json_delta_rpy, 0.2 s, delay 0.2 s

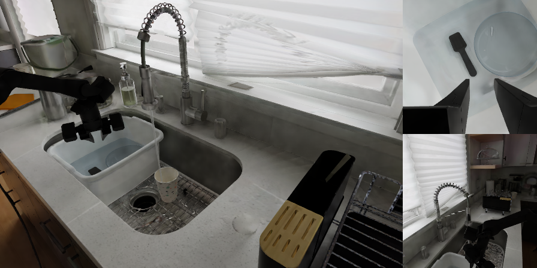R 469 207 29, 19 38 -91, 91 -42 1, 26. Camera 134 -587 513, 63 57 -52, 66 -75 -2

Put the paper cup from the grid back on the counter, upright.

{"arm": {"position": {"x": 1.1, "y": -54.3, "z": -2.2}, "rotation": {"roll": 2.0, "pitch": -1.9, "yaw": -9.2}, "grip": 0.78}}
